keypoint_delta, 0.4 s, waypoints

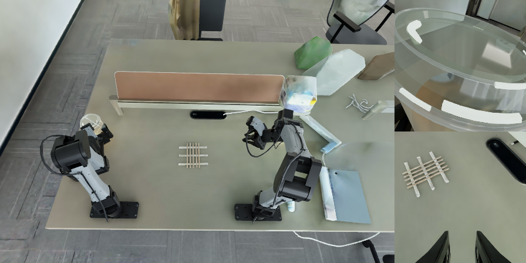R 243 837 476, -68 68 29, 44 7 89, 27. L -481 912 553, -33 23 91, 88 -27 39, 90. Camera 992, 2 86 52, 100 -2 0

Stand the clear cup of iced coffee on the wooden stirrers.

R499492498490489493486484505 L497497504500495499505490507
